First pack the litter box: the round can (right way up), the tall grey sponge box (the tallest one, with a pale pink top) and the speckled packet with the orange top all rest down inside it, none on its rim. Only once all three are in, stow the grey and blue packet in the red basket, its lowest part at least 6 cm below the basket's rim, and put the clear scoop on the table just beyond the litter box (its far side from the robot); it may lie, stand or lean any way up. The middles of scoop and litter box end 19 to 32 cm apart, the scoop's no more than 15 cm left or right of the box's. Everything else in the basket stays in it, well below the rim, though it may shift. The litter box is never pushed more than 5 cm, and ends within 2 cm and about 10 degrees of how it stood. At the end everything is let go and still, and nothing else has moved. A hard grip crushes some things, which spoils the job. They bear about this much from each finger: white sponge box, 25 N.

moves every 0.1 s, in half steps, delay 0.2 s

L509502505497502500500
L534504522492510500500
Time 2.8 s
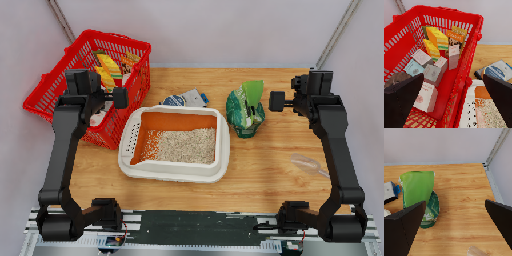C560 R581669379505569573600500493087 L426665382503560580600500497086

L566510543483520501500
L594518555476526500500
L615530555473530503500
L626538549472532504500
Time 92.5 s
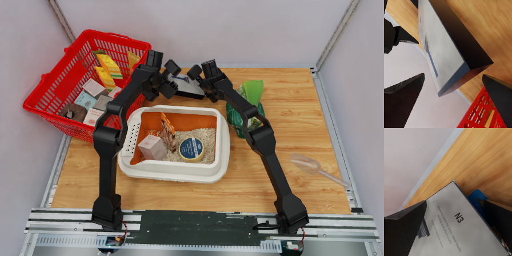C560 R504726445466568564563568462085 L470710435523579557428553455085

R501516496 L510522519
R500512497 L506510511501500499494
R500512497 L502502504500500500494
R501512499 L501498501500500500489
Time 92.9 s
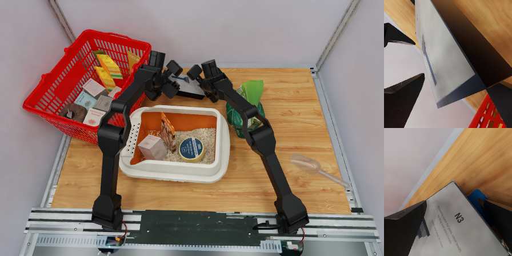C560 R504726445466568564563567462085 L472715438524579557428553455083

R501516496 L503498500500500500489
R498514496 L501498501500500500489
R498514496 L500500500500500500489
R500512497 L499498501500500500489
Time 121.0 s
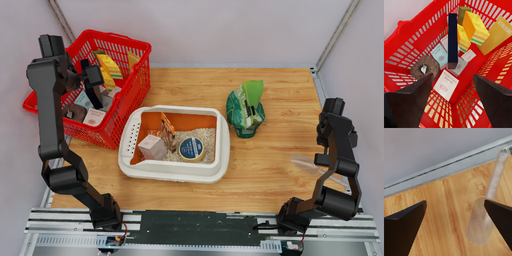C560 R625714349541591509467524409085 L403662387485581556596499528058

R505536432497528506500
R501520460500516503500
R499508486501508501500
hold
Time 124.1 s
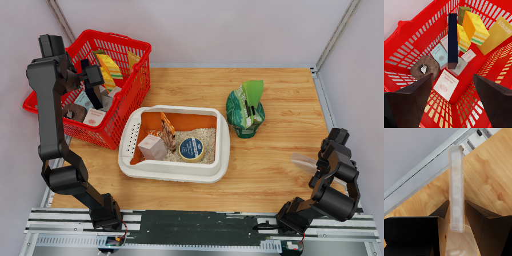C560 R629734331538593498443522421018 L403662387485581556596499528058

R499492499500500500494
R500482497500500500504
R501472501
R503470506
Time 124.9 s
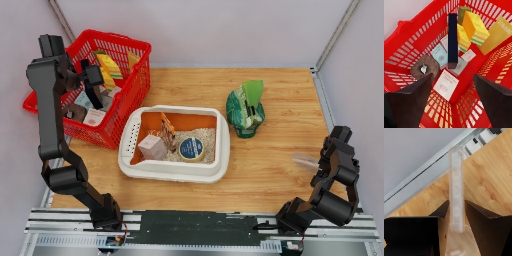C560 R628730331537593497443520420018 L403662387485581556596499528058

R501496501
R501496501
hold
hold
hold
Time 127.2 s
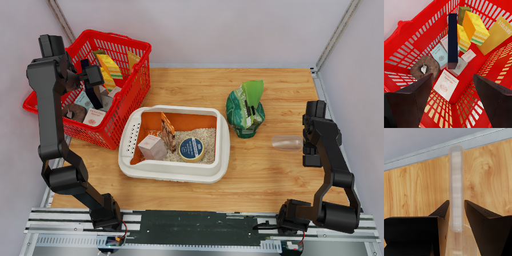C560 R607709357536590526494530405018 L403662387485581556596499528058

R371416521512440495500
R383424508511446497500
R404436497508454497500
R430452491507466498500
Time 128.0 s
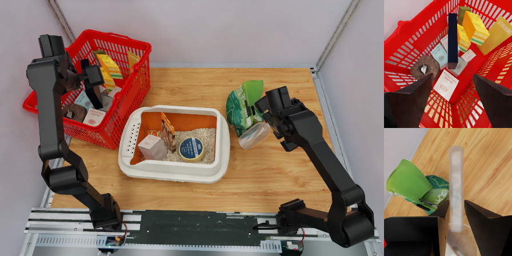C560 R568683364512583554553540425018 L403662387485581556596499528058

hold
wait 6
R495498506
R482486526503494500500
R462474557507486501500
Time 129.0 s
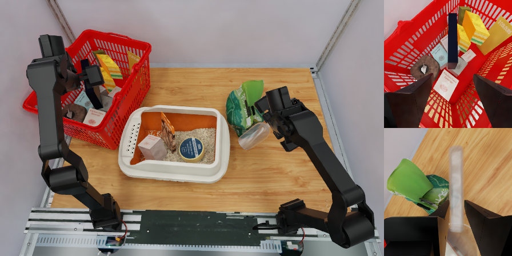C560 R568683364512583554553541426018 L403662387485581556596499528058

R444462587511480502500
R425458610514476502500
R410458627517472502500
R399466636517468502500
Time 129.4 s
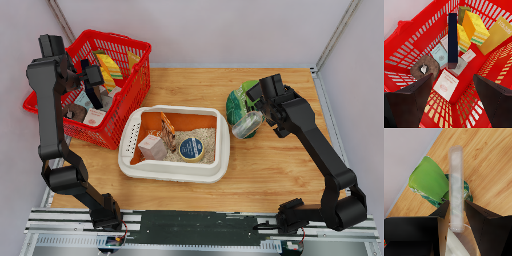C560 R559678377505581559560545434018 L403662387485581556596499528058

R390470640520466502500
R383482636523466502500
R382492631524466500500
R386502618523468499500
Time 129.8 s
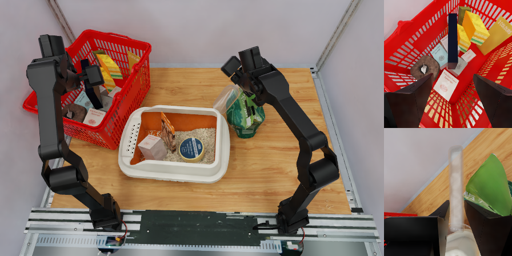C560 R538672405489573568572553455018 L403662387485581556596499528058

R392508602521470500500
R405514584521474500500
R423516565518480500500
R443516545514486499500
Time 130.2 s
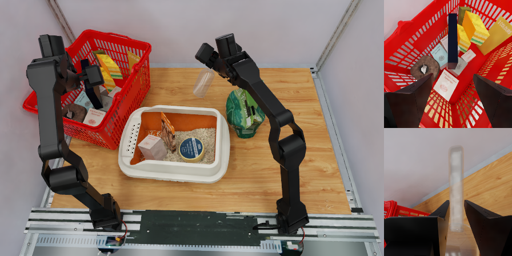C560 R515674427474562574579558480018 L403662387485581556596499528058

R466510526508490500500
R485504511
R497498503
hold
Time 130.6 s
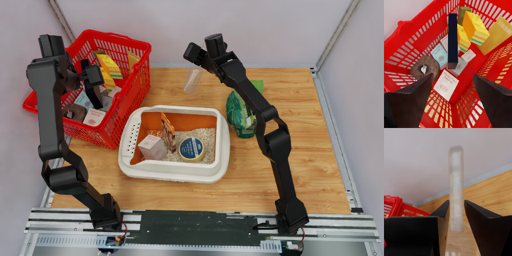C560 R505677435467556576581559492018 L403662387485581556596499528058

hold
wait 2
R490530505493498499500
R467602510483492498500
R447688508467486497500
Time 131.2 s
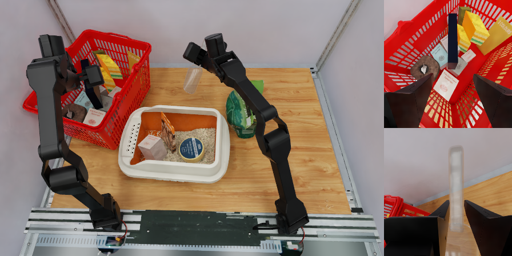C560 R505678436466556576581559493018 L403662387485581556596499528058

R438738498459482498500
R448724486462484498500
R468648485476490500500
R488562492489496501500
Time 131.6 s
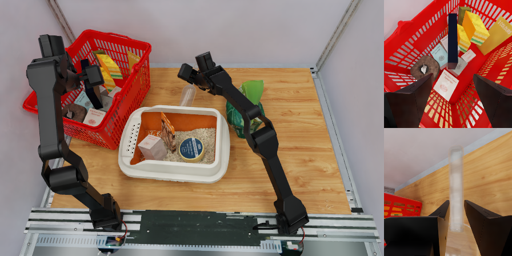C560 R496715435461572558583555487018 L403662387485581556596499528058

R499508499
hold
hold
hold
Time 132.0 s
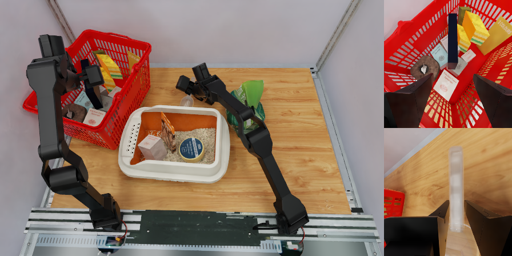C560 R493728434460576551583554485018 L403662387485581556596499528058

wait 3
R500502500500500500519
R499500501500500500519
R500498500500500500511
hold
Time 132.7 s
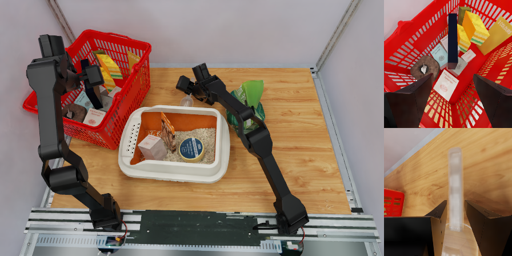C560 R493728434460576551583554485032 L403662387485581556596499528058

hold
hold
hold
R500488500503500500507
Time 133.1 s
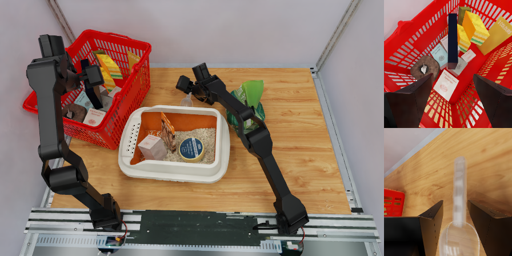C560 R493728434460576551583554485035 L403662387485581556596499528058

R500478500504500501507
R499470499506500503509
R500470500504500504505
R503474500503500503509
R501472499503500503505
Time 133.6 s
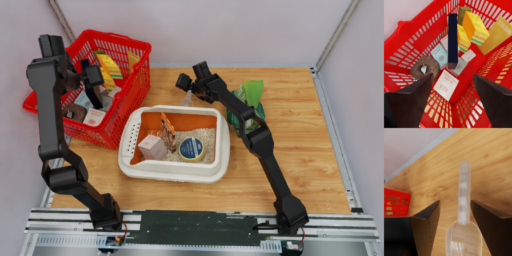C560 R493723434458574553582556487046 L403662387485581556596499528058

R500472497504500501509
R501470499504500501506
R501472499504500501509
R501470499503500503505
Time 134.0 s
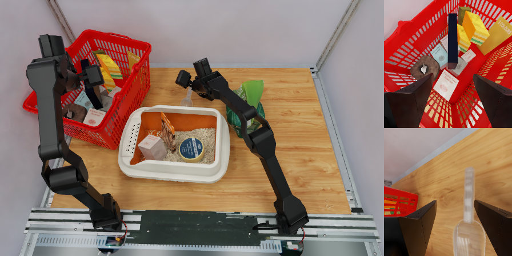C560 R493717434457571555581558489057 L403662387485581556596499528058

R501472499503500503509
R500472500503500503506
R501482501
R501494501
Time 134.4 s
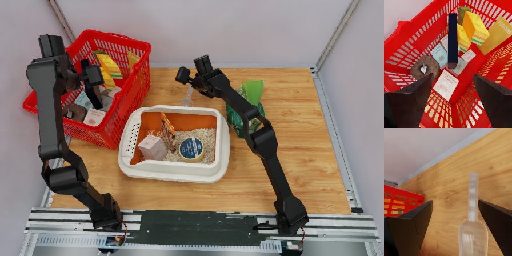C560 R493712434456569557580559490068 L403662387485581556596499528058

hold
hold
hold
hold
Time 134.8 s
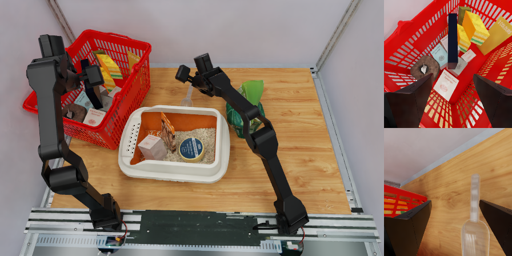C560 R493710434456569558580559491070 L403662387485581556596499528058

hold
hold
hold
hold
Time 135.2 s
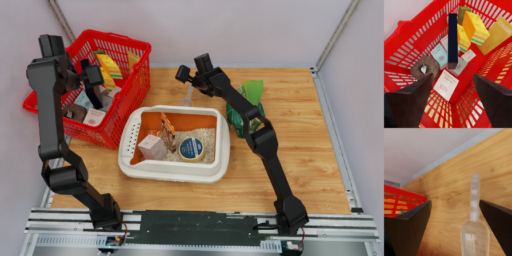C560 R493710434456569558580559491070 L403662387485581556596499528058

hold
hold
hold
hold
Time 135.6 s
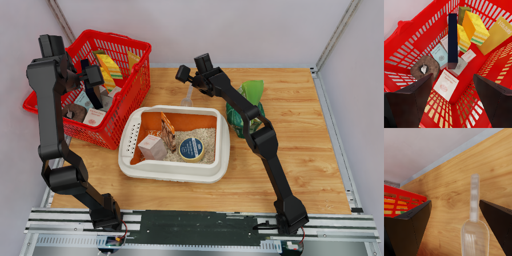C560 R493710434456569558580559490070 L403662387485581556596499528058

hold
hold
hold
hold
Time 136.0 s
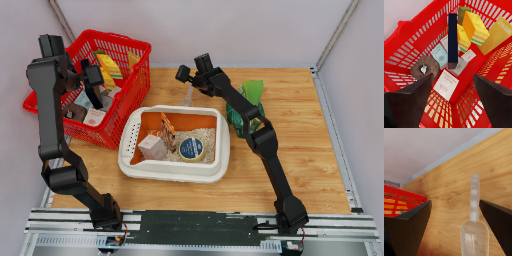C560 R493710434456569558580559490070 L403662387485581556596499528058

done
